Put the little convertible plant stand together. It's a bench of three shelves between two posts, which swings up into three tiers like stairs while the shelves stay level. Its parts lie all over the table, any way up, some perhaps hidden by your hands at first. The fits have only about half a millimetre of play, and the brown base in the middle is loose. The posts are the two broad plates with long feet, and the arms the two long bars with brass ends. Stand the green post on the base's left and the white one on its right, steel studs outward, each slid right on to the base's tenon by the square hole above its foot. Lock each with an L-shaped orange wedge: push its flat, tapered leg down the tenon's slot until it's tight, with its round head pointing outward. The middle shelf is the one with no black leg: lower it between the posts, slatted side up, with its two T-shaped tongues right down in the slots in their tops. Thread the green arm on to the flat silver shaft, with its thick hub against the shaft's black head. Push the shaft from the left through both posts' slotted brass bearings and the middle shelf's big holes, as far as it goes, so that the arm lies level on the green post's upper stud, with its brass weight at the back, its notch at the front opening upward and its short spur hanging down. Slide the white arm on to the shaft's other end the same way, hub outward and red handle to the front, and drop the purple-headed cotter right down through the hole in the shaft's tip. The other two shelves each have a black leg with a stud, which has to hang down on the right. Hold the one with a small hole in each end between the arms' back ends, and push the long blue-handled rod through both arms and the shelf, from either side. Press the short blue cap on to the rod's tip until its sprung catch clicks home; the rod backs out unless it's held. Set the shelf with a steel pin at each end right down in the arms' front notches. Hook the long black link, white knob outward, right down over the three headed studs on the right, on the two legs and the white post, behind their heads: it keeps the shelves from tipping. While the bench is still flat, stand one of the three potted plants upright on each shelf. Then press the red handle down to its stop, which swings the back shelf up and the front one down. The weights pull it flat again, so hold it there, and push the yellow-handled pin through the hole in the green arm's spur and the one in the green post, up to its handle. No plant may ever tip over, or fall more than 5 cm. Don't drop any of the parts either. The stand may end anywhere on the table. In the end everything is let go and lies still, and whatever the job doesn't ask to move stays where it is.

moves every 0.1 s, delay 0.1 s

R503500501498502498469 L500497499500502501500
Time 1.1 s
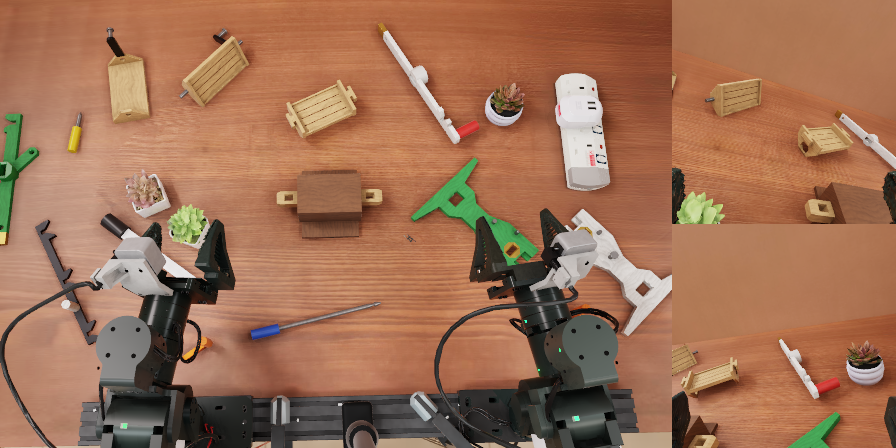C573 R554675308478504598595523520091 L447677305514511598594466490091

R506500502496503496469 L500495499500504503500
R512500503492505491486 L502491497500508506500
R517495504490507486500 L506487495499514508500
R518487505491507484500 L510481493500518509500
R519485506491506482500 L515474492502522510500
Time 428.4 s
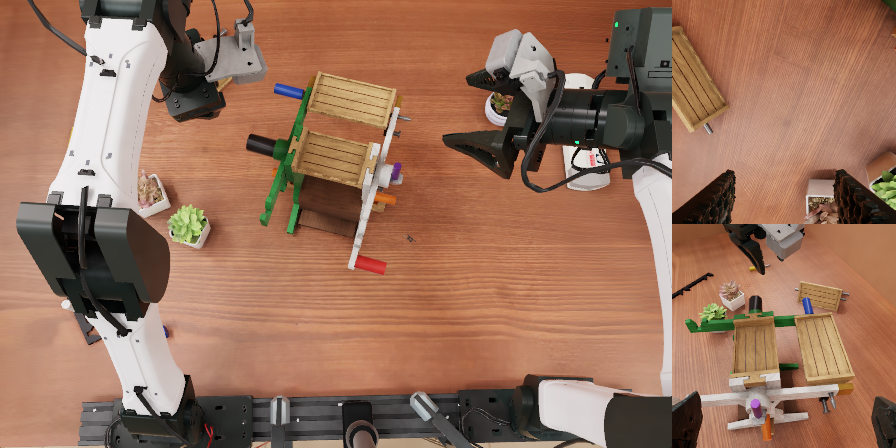C573 R532641326418547533538501592079 L448677350506599515536512407044

R515512469501504502500 L477503487497481495500
R513519470499504502500 L479503487497483495500
R511524472499504502500 L479503487497483495500
R510529473499504503500 L480503486497483495500
R509533475498504503500 L481503486497483496500
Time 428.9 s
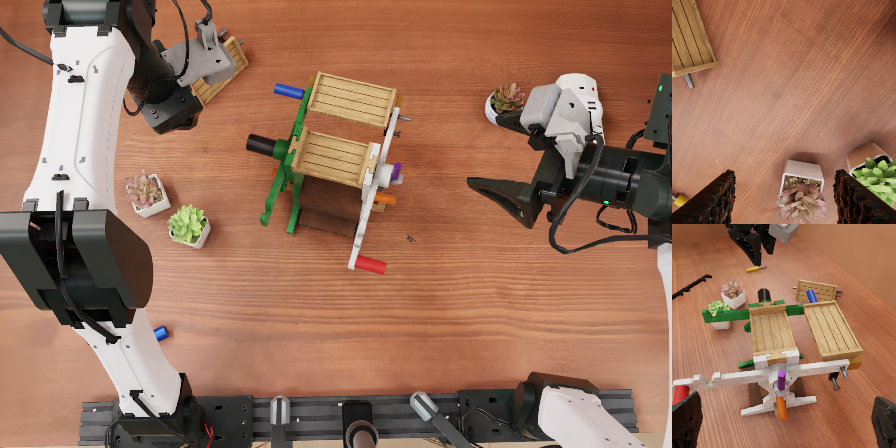C573 R537646313420544540545500589079 L440678346507599511555505417044

R509533475499503503500 L480503486498483496500
R508534474500503502500 L480503485498482495500
R507533475500503502500 L481503485497483495500
R506530478500503502500 L479504482497480495500
R505528481500503502500 L478505479496478495500
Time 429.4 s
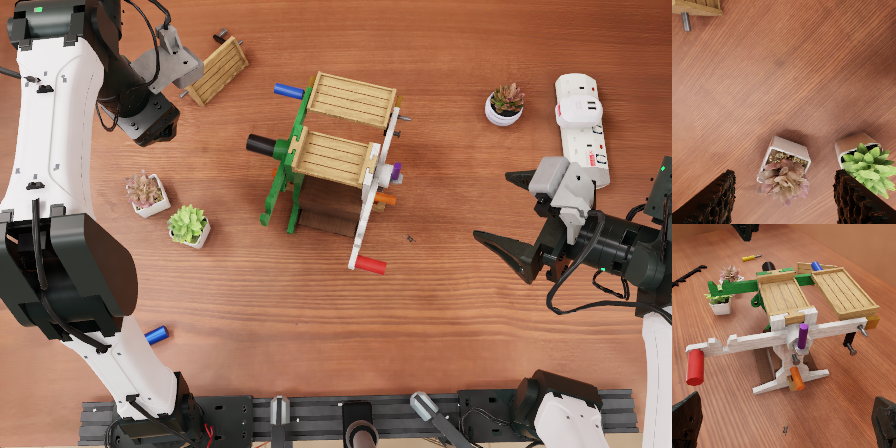C573 R542658302422541548552500585079 L431680340509599508574499433044

R503521488 L476506477495475494500
R501514493 L476505477496474494500
R500509497497499501500 L478506475496474494500
R499509498496499501500 L479506475496475494500
R499509499496500501500 L481506475496475494500
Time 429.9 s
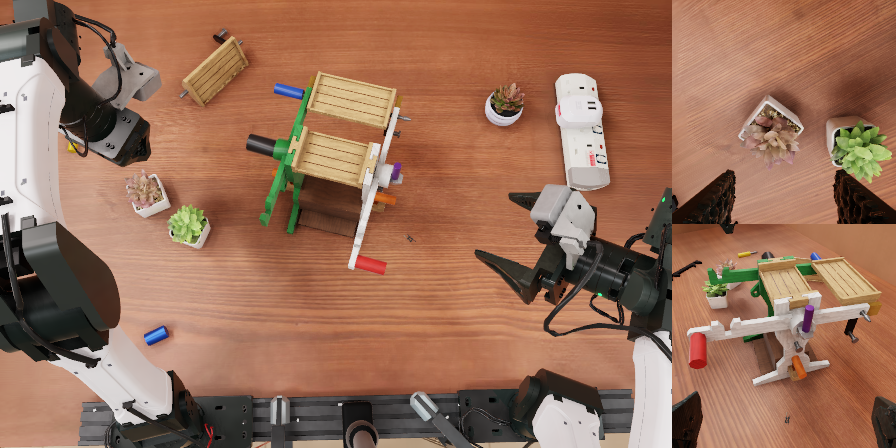C573 R542660300423541549553498585079 L422682332512599505590492458044

R500509499496500502500 L482507475495474494500
R500508499497500501500 L483507474495474494500
R500505500 L484507474495474494500
R500503500 L485507473496474494500
L487507473496474494500
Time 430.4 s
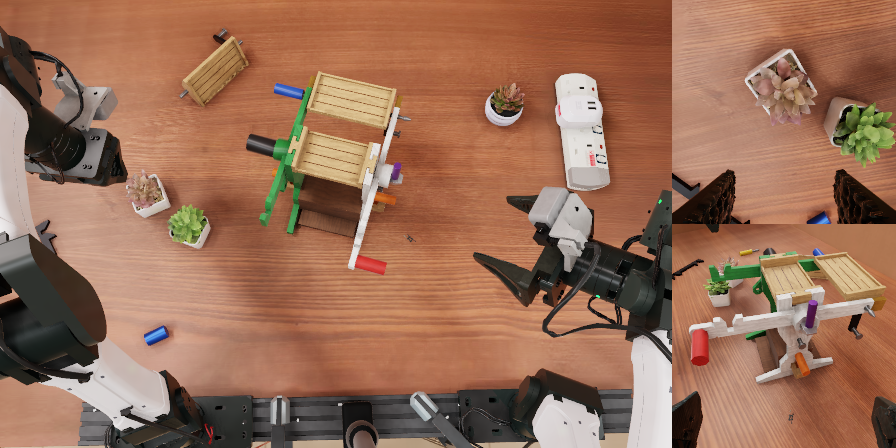C573 R542661299423541548553500585079 L414685323516599503598484490044

L488507473496474494500
L489507473495474494500
L490508473495474494500
L492508472495474494500
L493508472495475494500
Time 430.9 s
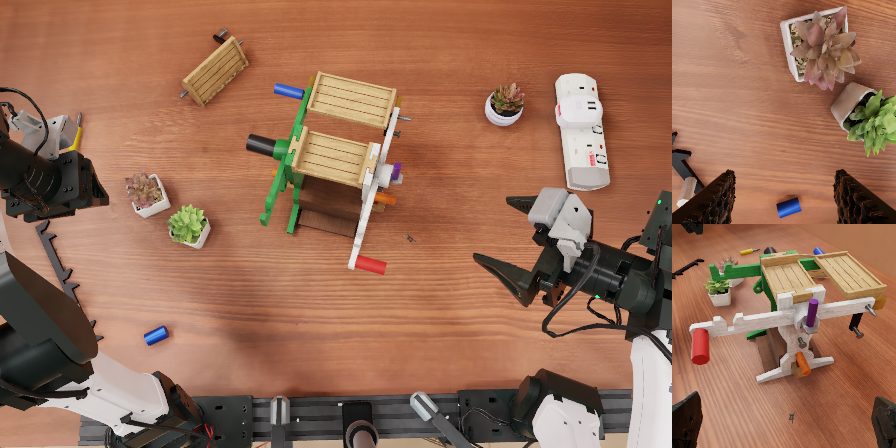C573 R542661299423541548553500585079 L408687312521598502595479524044

L494508473495475495500
L495508473495474495500
L497509473495474494500
L498509473495474494500
L499509473495474494500
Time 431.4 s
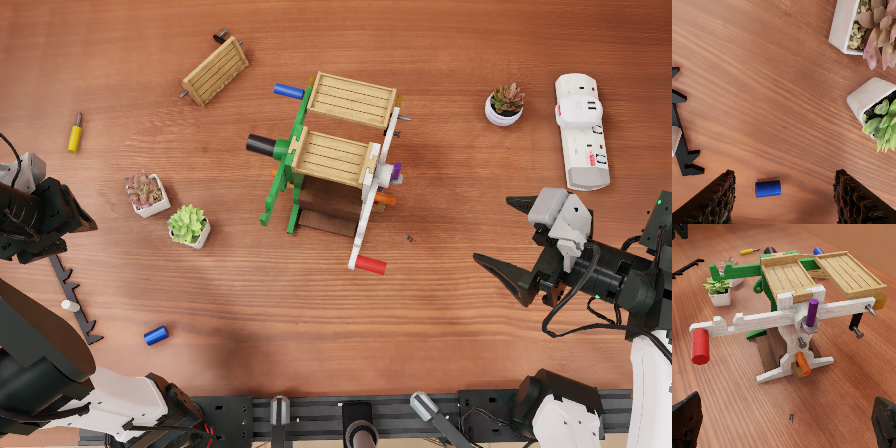C573 R542661299423541548553500585079 L405690301527596503579477557044

L500509474495474494500
L500509474495474494500
L502509474495474493500
L503509474495475493500
L505509475495475493500
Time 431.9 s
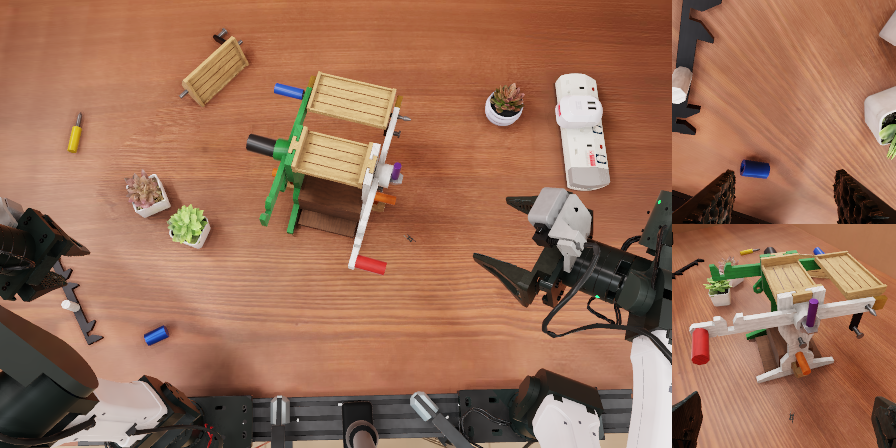C573 R542661299423541548553500585079 L404692292531595505557477579044

L506509476495475494500
L507510477494474493500
L507510477494474493500
L508511478494474493500
L509510478494475493500
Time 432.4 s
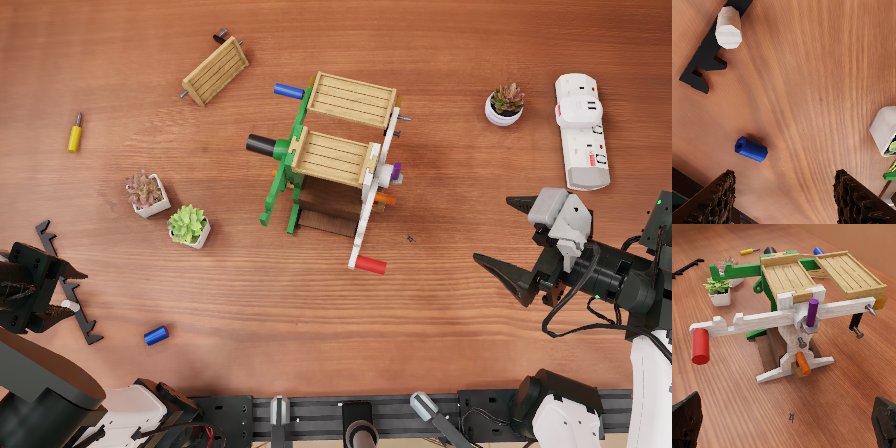C573 R542661299423541548553500585079 L406695283536593509527481594044

L511510479494475492500
L512510479494474492500
L513510480494474492500
L513510481495474492500
L514511482495475492500
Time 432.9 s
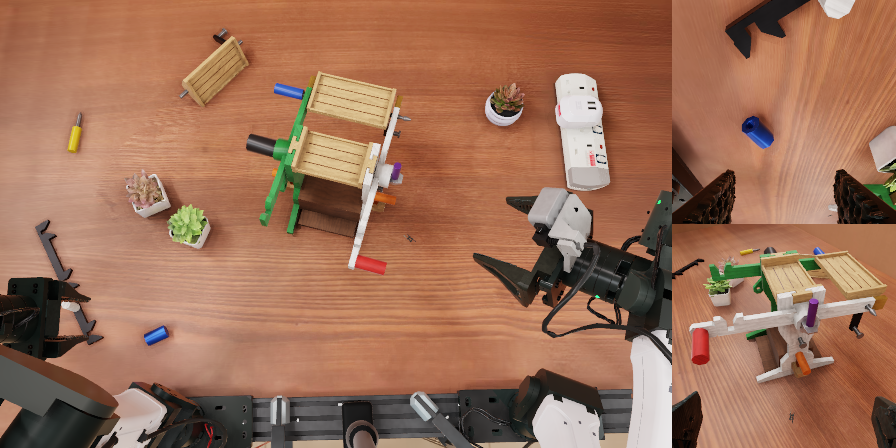C573 R542661299423541548553500585079 L409697275540591514494487599044

L515512483494475491500
L518516487495477492500
L518519490495479492500
L519518493496482493500
L515514494497487494500
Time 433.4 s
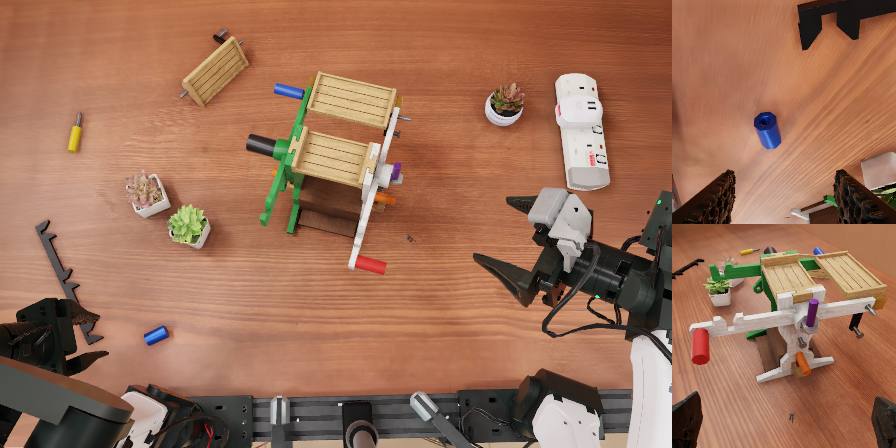C573 R542661299423541548553500585079 L414703270542589519467495594044

L514512496498491495500
L512512498499493496500
L513511498499495496500
L513510498499496496500
L513510498499497497500
